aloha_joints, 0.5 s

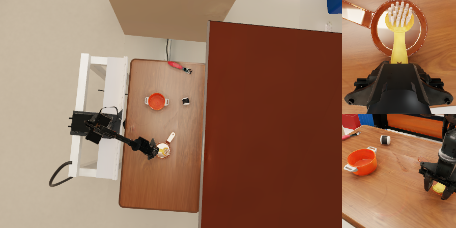R joints -24 10 35 1 49 -17, 241 -105 43, -1 0 -100, -15 -99 0, 33. Camera 328 -37 1300, 0 8 -100, 100 6 0
[-0.411, 0.178, 0.604, 0.011, 0.849, -0.289, 0.60]

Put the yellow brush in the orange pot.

[-0.412, 0.180, 0.607, 0.017, 0.837, -0.294, 0.00]
